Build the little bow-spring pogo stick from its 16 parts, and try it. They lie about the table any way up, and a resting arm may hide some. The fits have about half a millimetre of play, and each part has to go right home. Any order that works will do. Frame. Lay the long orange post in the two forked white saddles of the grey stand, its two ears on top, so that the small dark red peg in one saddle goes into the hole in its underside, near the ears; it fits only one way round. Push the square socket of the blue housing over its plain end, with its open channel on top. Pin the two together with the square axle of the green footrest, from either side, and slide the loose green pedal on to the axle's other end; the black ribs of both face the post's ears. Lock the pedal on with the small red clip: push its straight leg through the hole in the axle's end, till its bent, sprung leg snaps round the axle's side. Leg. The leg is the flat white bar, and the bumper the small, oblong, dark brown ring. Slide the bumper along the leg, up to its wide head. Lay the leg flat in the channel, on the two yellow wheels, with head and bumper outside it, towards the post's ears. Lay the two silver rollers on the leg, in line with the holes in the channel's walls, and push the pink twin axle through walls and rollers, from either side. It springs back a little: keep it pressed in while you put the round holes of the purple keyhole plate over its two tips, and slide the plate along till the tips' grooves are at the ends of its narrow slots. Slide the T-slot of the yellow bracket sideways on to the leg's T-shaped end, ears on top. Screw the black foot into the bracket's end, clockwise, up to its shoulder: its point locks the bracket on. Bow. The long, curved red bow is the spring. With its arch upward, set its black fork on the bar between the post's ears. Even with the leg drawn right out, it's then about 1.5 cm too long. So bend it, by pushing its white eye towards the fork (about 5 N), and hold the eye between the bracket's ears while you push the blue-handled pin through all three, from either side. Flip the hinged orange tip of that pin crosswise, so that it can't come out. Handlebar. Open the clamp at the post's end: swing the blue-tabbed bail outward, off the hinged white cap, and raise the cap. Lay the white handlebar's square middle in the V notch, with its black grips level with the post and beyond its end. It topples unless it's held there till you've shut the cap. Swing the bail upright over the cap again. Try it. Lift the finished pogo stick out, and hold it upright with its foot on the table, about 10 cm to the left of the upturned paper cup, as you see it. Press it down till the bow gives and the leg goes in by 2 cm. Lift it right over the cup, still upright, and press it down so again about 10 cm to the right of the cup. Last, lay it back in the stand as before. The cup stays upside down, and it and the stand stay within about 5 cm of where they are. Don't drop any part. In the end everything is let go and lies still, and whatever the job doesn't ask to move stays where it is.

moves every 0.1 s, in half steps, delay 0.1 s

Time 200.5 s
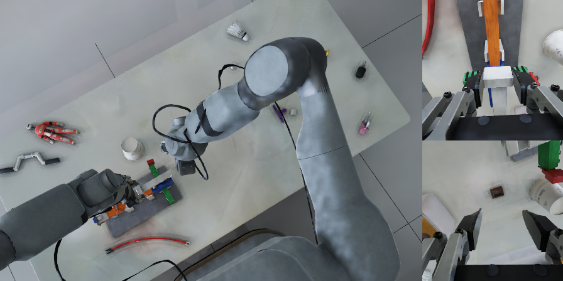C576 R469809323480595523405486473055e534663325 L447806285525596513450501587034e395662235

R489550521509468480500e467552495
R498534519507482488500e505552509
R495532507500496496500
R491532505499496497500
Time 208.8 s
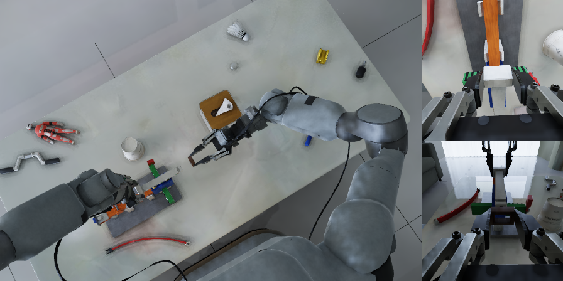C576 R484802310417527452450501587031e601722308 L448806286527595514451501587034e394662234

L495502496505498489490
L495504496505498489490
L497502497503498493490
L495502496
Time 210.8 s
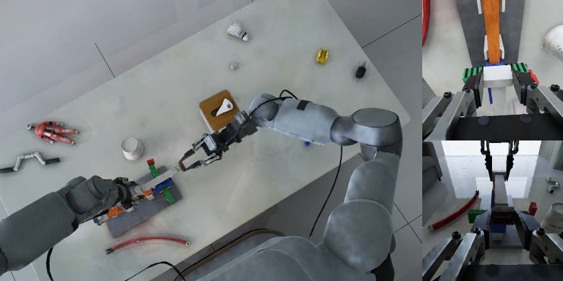C576 R477802306417528452450501587031e599726306 L447807285534592518450502586034e392663230

R492502494e503514488
R492500494e502516486
R494500498
hold
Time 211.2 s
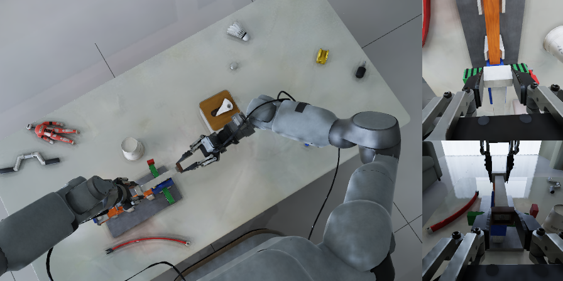C576 R475802305417528452450501587031e599728305 L447807285534592518450502586034e392663230

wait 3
R496500498
R493500495501500498490
R488500493
R485498489
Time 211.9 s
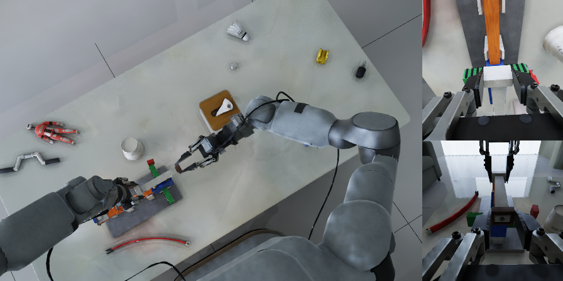C576 R474802304417529452450501587031e599728305 L447807285534592518450502586034e392663230

R490498493
R490500493
R490502493e499510493
R488500493e499512491
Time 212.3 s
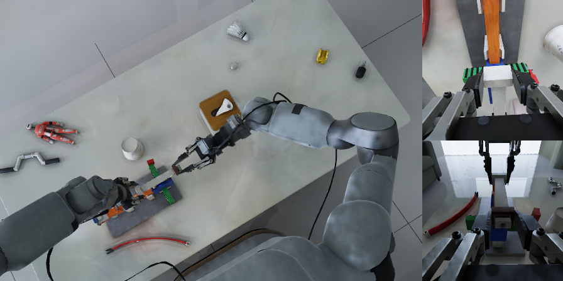C576 R471802303417529452450501586031e598729305 L447807285534592518450502586034e392663230

R488500493
R488500493
R488500493
R493500495
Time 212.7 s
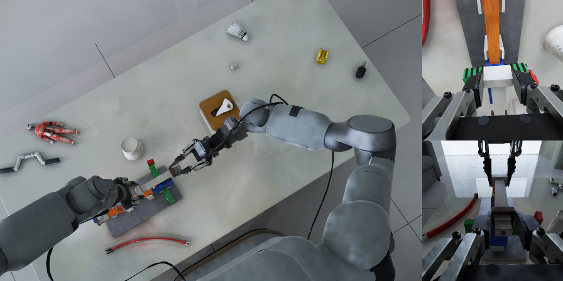C576 R469802301417529452450501587031e597730304 L447807285534592518450502586034e392663230

hold
hold
hold
R497500497
R493500495502500496490
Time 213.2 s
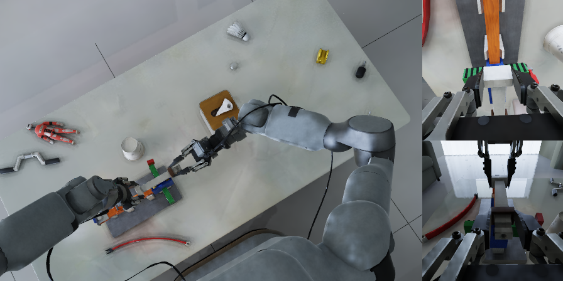C576 R469802301417529452450501587031e597731304 L447807285534592518450502586034e392663230

R486500492
R481500488
R478500486
R476500485
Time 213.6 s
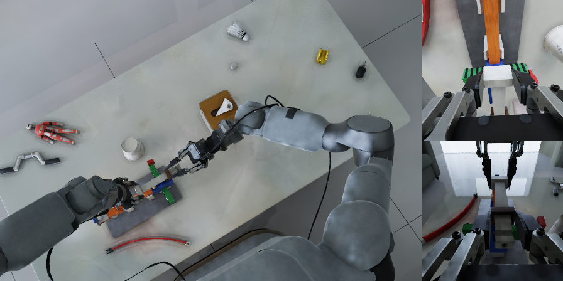C576 R465802299417530452450501587031e596731304 L447807285534592518450502586034e392663230

R480500487
R481500488
R485500489
R486500492
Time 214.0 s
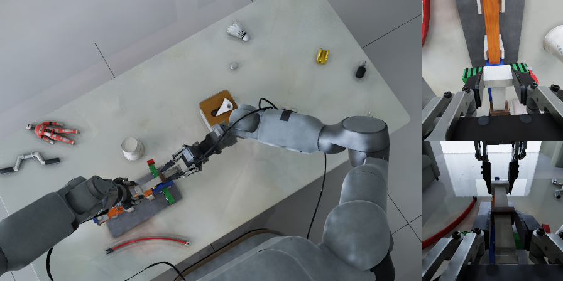C576 R461802297417530452450501587031e594732304 L447807285534592518450502586034e392663230

R488500493
R488500493
R488500493
R493502495
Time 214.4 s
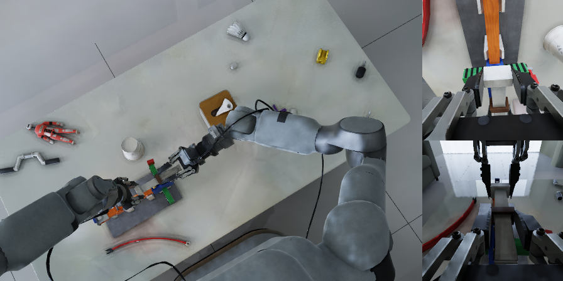C576 R459802295418530452450501587031e593733304 L447807285534592518450502586034e392663230

hold
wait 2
R497500497
R493500495
R486500492
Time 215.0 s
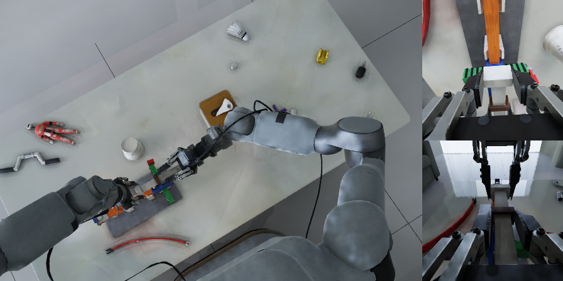C576 R458802295418530452450501587031e592733304 L447807285534592518450502586034e392663230

R480500487
R476500485
R478500486
R488500493
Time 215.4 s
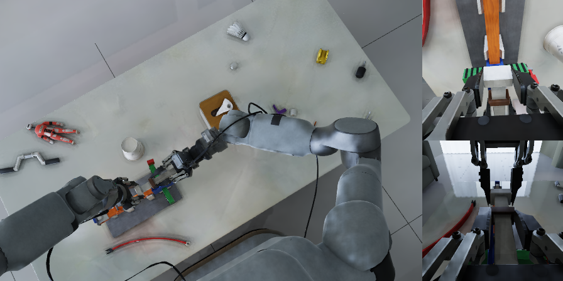C576 R454802292418530452450501587031e590735304 L447807285534592518450502586034e392663230

R488500493
R486500492
R484500491
R488500493
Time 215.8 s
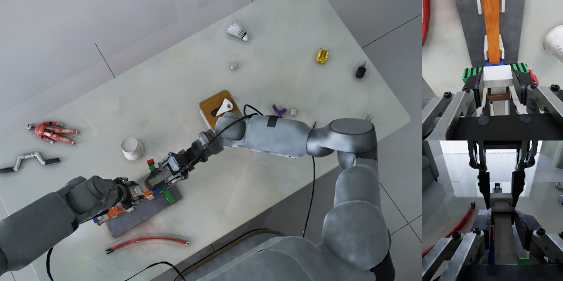C576 R451801291418530452450501587031e588735304 L447807285534592518450502586034e392663230

R488500493
R488500493
R490500493
R493500495
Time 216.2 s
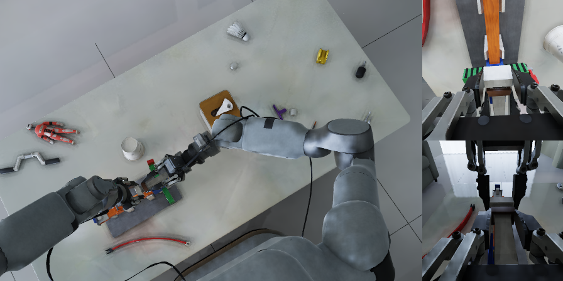C576 R449801289418530452450501587031e587736304 L447807285534592518450502586034e392663230

hold
hold
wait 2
R500500500500500500514
R500500500500500500512
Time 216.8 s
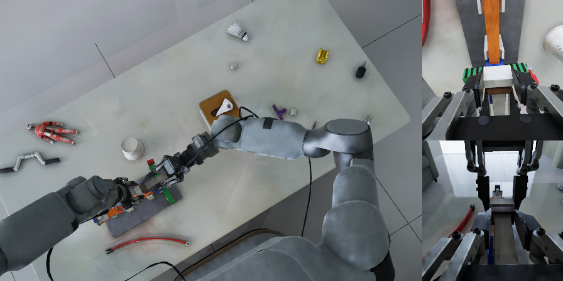C576 R448801289418530452450501587032e586736304 L447807285534592518450502586034e392663230

R500500500500500500510
R501502498
hold
hold
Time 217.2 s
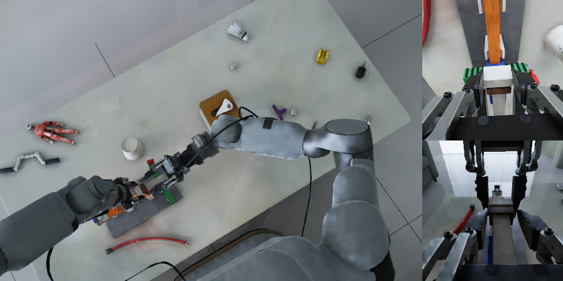C576 R448801289417530452450501587042e588735304 L447807285534592518450502587034e392663230

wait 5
R529478515
R556454531
R569442547
R560432548
R561432546
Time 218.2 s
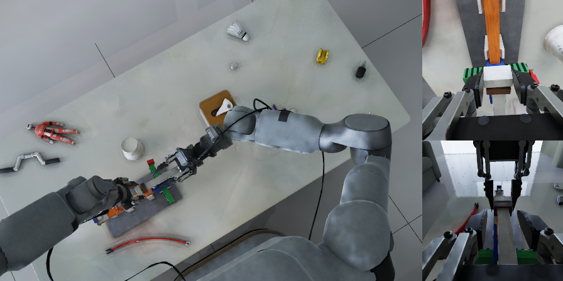C576 R461793295418530452450502586042e597728305 L447807285534592518450502587034e392663230

R561434546
R535458530
R507480514
R496490500
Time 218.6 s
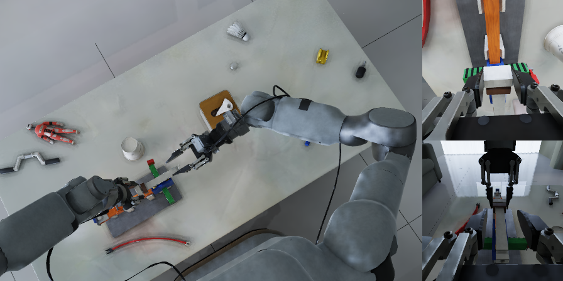C576 R470785301418530452450501586042e605722306 L447807285534592518450502587034e392663230

R496492505
R498492506
R498492506
R498492506
R498492506
R498492506
R498494506
R498498504
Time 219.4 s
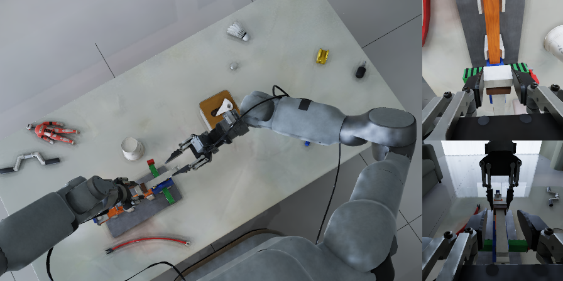C576 R469784301418530452450501587042e605722306 L447807285534592518450502586034e392663230

hold
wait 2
L502506501
L502512501
L504516500
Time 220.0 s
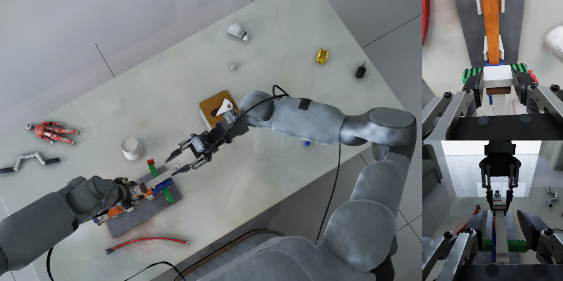C576 R469784301418530452450501587042e605722306 L447808285534592518450502586034e392664230

L506516501
L506516501
L504514500
L502514501
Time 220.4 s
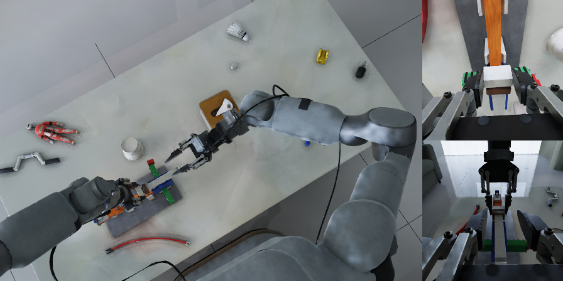C576 R469784301418530452450501587042e605722306 L447811285534593518450502586034e392666232

L502512501
L504514502
L504516502
L504516502
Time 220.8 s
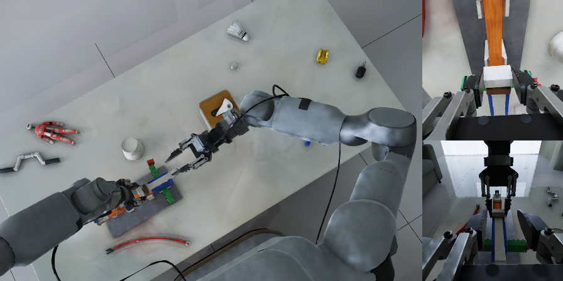C576 R469784301418530452450501587042e605722306 L447814285534593518450502586034e392668233

L502516501
L502510501
L502510501
L503512503
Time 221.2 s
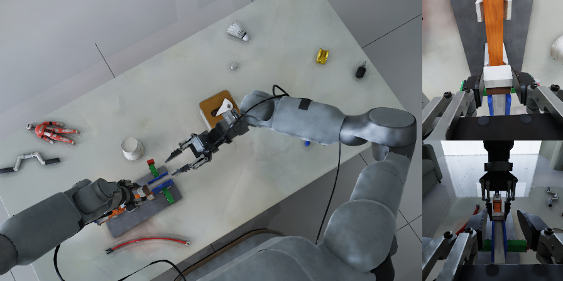C576 R469784301418530452450501587042e605722306 L447816285534592518450502586034e393670234

L504510502
L504504502
hold
hold
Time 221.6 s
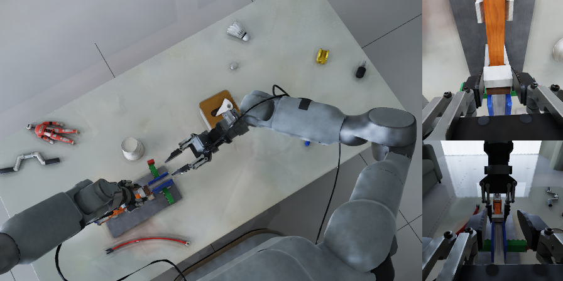C576 R469784301418530452450501587042e605722306 L448818285534592518450502586034e393672234

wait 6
L505500504
L508500506
L510502507
L512502507
L507500503
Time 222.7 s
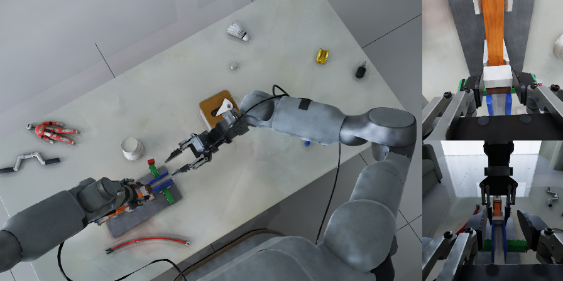C576 R469784301418530452450501587042e605722306 L450818287534592518450502587034e394672235

hold
hold
hold
L500500500500500500514
L500500500500500500512
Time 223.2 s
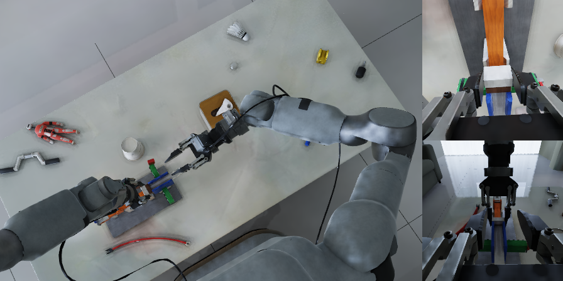C576 R469784301418530452450501587042e605722306 L450818287534592518450502587035e394672236

L502500501500500500510
hold
hold
hold
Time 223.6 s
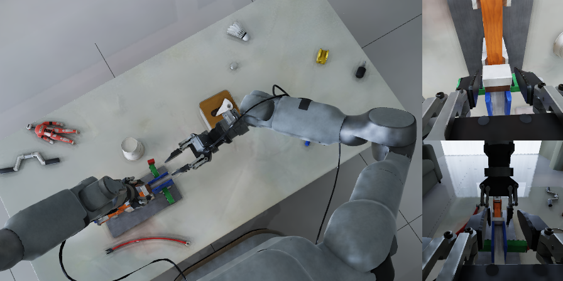C576 R469784301418530452450501587042e606721306 L450818287534592518450502587044e393671235

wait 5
R523492512506496496500 L488474493
R544486523512490492500 L475446487498498499500
R552482536517490490500 L466434488
R552492536517490490500 L454450485498490499500
R557504534518488488500 L439468480496482500500
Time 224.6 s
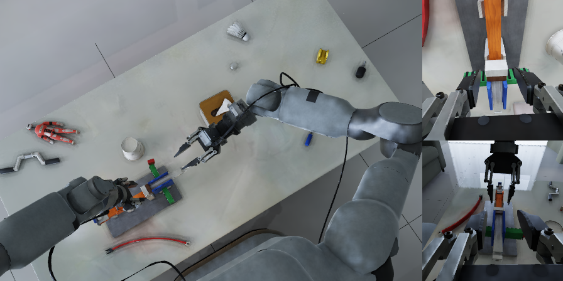C576 R479782306424540450444496582042e609716307 L445807284534592517447504585044e391664228

R560510537518488488500 L429478478494480499500
R562514538516488487500 L431480479494480499500
R562518538516488487500 L424484480494476499500
R563518536519488486500 L424486480494476499500
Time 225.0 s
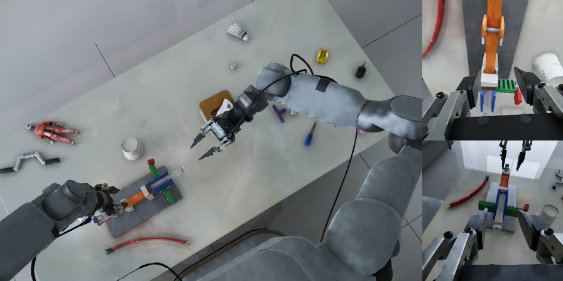C576 R491785314432553449436491576042e611711308 L432803279533593517435509576044e388661218

R539512521510494491500 L452492490497486501500
R539512521509494493500 L452494490497486501500
R555520524514488488500 L440492483494482499500
R566522535517488486500 L422492479493476501500
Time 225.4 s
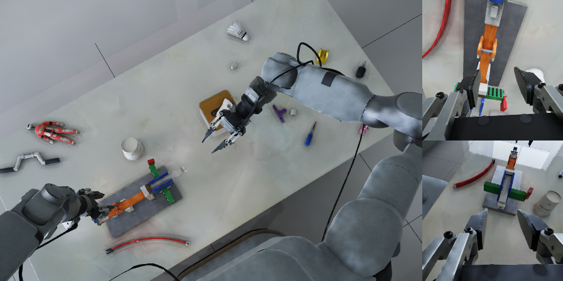C576 R501788319440562450430488570042e613708309 L421802276531593517427512567044e387659212

R539512521509494493500 L450494489497486501500
R540514519509494493489 L451494488496486500500
R556522526514490488489 L440492483494480499500
R566522535517488486492 L421492481494476499500e493506460
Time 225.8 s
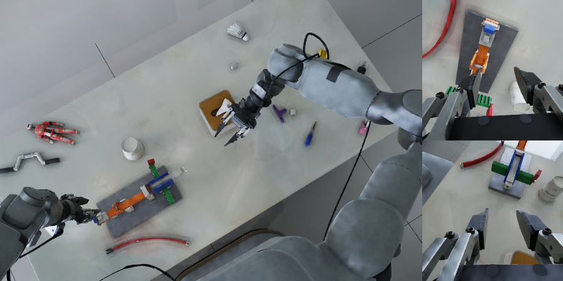C576 R510791325447571453425486565033e614705309 L411800273529594517419515557044e386659206

R540514519510492491500 L451496488496486500500e497506472
R540514519509492493500 L449496491497486501500
R556522526514490488500 L441494485494480499500
R567524536517490486500 L422494479494476499500
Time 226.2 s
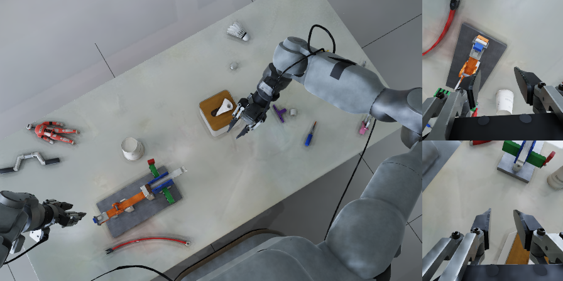C576 R519794330455578457420486558032e615703309 L400799270528595517413518545044e385659201

R540514517510494491500 L450496489497486501500
R539516517509492493500e505480504 L449496487496484500500
R554522526514488488500e505478504 L440494483494480499500
R568524534517488486500 L420494479493476501500
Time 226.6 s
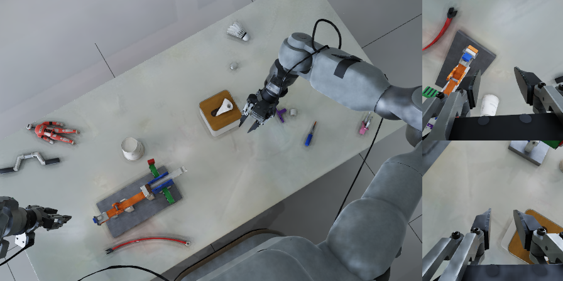C576 R528798336463585463415486551032e616700309 L390798267527595516408520533044e385660199

R542514518509494493500 L452498486496486500500
R539516515508494492500 L449498487496486500500
R554524526514490488500 L439498480494480499500
R566526533516488487500 L421498477493476501500e502496512
